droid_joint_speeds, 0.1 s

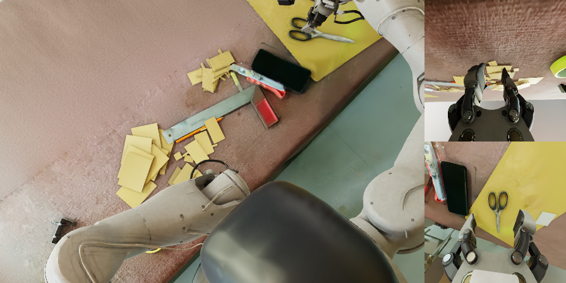R joints -22 -17 34 -69 -11 -40 76, 452 -526 107, 22 15 -96, 58 -82 0, 85. L joints -15 -89 29 -108 60 -55 -43, 287 -25 33, 24 1 -97, -5 100 0, 32. Camera 194 25 1173, 15 -12 -98, -64 -77 0

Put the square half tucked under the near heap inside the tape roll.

[0.00, 0.00, 0.00, 0.00, 0.00, 0.00, 0.00, 0.29, -0.31, -0.37, 0.23, 0.21, -1.12, 0.77, -0.33, 0.73]
